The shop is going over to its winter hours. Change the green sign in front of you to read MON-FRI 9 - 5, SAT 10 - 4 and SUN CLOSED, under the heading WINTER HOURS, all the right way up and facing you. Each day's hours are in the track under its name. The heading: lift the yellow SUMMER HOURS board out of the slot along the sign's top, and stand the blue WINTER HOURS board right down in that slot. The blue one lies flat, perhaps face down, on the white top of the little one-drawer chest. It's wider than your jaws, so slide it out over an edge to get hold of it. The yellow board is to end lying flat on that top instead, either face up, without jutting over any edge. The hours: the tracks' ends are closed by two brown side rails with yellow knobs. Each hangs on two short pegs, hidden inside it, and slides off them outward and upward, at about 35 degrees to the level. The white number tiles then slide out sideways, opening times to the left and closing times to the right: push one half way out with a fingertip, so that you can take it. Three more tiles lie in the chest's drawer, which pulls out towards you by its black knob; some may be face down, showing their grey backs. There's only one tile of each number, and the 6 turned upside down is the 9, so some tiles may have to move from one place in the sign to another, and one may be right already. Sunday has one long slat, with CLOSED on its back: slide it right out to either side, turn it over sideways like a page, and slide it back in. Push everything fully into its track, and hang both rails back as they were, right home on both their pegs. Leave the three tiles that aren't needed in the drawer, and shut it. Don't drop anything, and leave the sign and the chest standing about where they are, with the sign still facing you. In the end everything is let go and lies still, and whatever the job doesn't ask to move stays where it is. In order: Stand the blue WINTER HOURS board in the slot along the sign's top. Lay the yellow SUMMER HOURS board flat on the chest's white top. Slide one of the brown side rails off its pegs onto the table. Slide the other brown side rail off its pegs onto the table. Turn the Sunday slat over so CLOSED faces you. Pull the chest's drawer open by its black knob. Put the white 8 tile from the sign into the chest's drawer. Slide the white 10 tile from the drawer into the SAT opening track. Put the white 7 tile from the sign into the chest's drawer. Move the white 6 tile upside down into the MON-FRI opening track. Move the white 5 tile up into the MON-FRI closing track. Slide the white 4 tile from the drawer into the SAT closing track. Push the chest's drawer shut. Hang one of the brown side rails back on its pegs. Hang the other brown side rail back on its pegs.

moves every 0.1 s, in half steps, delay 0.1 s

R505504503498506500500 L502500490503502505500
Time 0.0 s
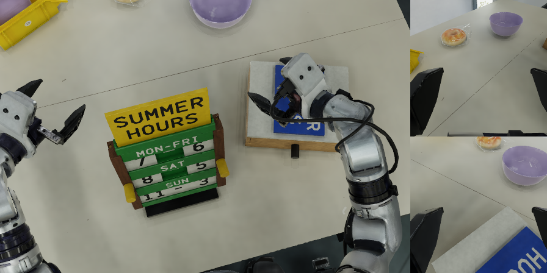C572 R529702338437543564570497571082e566696274 L442696332548529583587501450083e437694250

R510506509494512499500 L504498483508502510500
R520514517489526495490 L509494463515506522488
R525516525487534495490 L510484451523506530488
R530520528483540494488 L514480444528508536484
R536522531481544493492 L516476442530510536490
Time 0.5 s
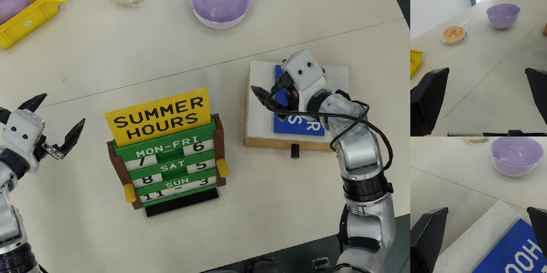C572 R531704341449549570581500559070e562696276 L444697324546530584583519448068e436698242

R539526534480546491491 L515474440530510536486
R539530534480544491495 L511476439530508538491
R541528533480544491493 L509476438532508539489
R540530530480544491495 L504478439532508539493
R543530517480544491495 L503478439532508539490
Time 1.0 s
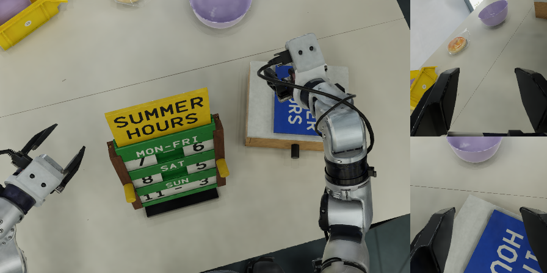C572 R536708348475561575595502530058e554694281 L447695310546526585570549448049e434703228

R546530507480544491500 L501480438530508538493
R549526491482544489500 L507480438530508538491
R550522481482542489500 L511482439530508538494
R545518476484538490500 L519484439529508540495
R542510479487534493500 L524486442530506538500
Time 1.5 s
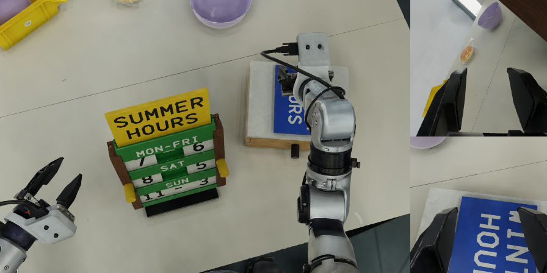C572 R545714346504572569600497497055e547694284 L449693297546521586549575456036e436705215

R516502485492516498500e516496500 L536486445528506538500
R498500491 L539488448526506537500
R492498498 L529492466518504527500
R496498499 L526496471515502522500
R498498501 L523500475512502519500
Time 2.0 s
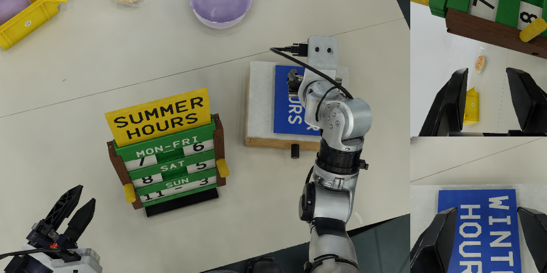C572 R547714345509575566599497490055e548693284 L457691288546516587527591469036e441707206

R498496501 L523502473510502519500
L520500476508502516500
L512502484506500510500
Re515498499 L509504488504500507500
Re517498498 L507504487502500507500
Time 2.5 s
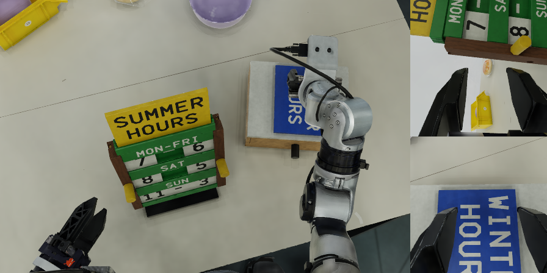C572 R548714345510574566599495490055e548693284 L462690284547514587516596476036e444708203

R496500501 L508506485502500507500
R496504499 L508504485502498507500
L509506488502498507500
R504502499 L507506489502500507500
R504502499 L502506492
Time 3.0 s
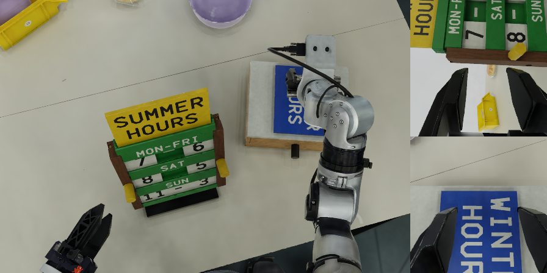C572 R547714345509574566600496491055e550693284 L464689282547514587510597479036e445708202

L497506495
L495508497
L494508499
L496508499
L494508499496496499500
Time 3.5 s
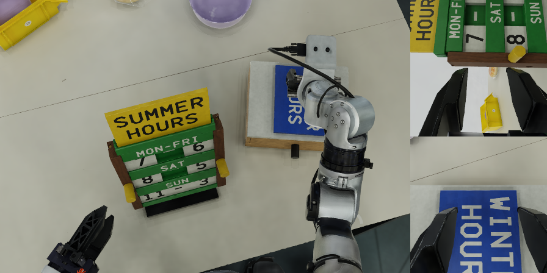C572 R547714345509574566599496491055e550693284 L465689282547514587509598480036e446708201

L496506499
hold
hold
hold
R498504508
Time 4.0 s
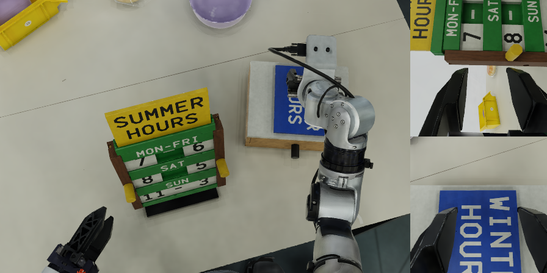C572 R547714345509574566599496491055e550692284 L464690281546515587509597479036e446708201

R498508518
R494514540500502500500
R493518556
R496524559
R502528552501504496500
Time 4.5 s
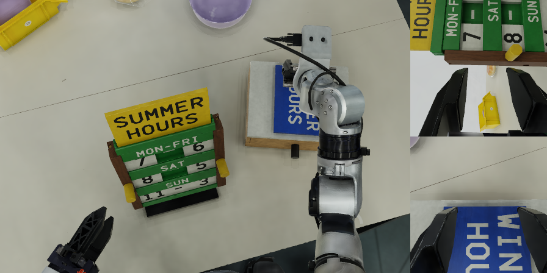C572 R545717353508575566599497490055e550688286 L464690281546515587509597479036e446708200

R505528532
R507528514
R498522501
R495514497
R493506488
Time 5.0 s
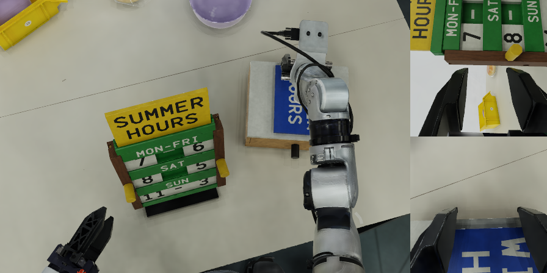C572 R546723356511574566599496488055e548685287 L464690281546515587509597479036e446708200

R490500481
R488500466
R486502457
R483500451
R484500447496496501500
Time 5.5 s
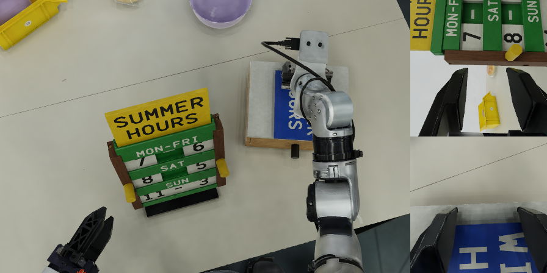C572 R546722351513572568599495487055e550693283 L464690281546515587509597479036e446708200

R485502445496496501500
R488504446
R492504457e507528479
R493504469e512516486
R493504480496496501500
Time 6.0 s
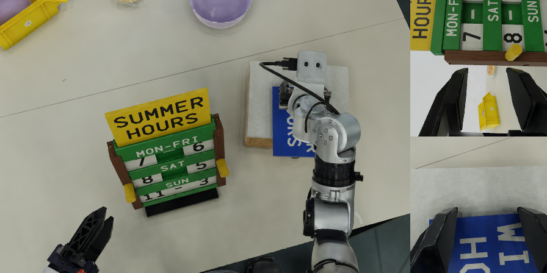C572 R545721342512573567599495487055e550700279 L464690281546515587509597479036e446708200

R493502488
R495494495
R496484499
R502468499500498500500
R507454496503496497500e514478512
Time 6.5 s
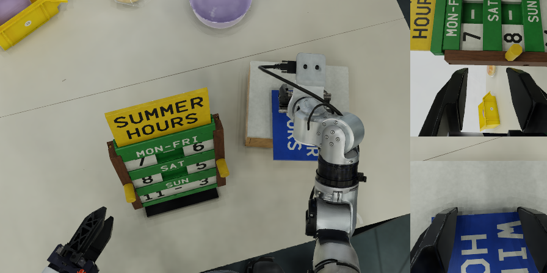C572 R545719341512574567599494489055e552700278 L464690281546515587509597479036e446708200

R523464475508488485500e533498492
R533472459512480476500
R534484444516474469493
R538478443519474465493
R537478441521472464493
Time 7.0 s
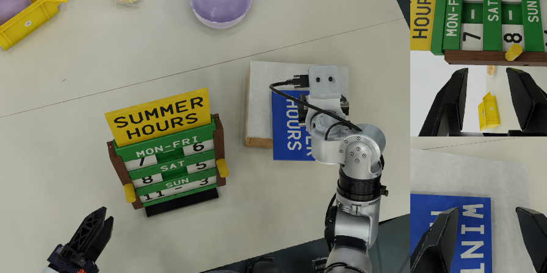C572 R554715331517566573597476499049e562700272 L464690281546515587509597479036e446708200

R536478443521472466500
R538478443521474466495
R548474448523478464500e590460400
R547470450525478467494e584444391
R542466453528476468500
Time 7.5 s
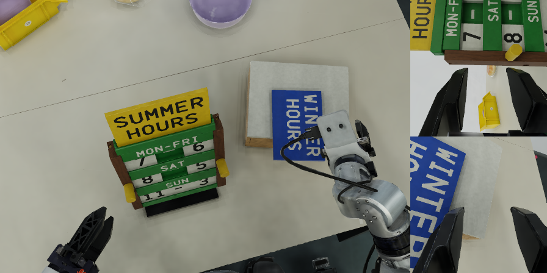C572 R566715316518555582584448516041e579696253 L464690281546515587509597479036e446708200

R531466458530476470494
R533456465533476465500
R526458469534476463494
R522462468534476461500
R513468470532474460494
